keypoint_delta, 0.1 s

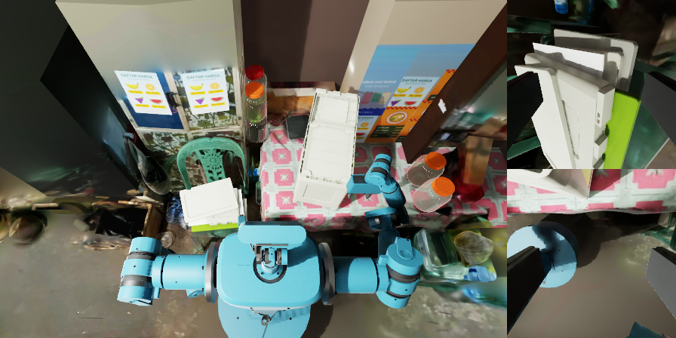R 447 1196 522, -1 100 -2, 100 1 -1, 72. L -99 1645 554, -11 71 70, 10 70 -70, 72. Camera 1524, -2 87 49, 100 2 0

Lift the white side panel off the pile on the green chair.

R501498501500500500500500500 L501499534500501500498501500
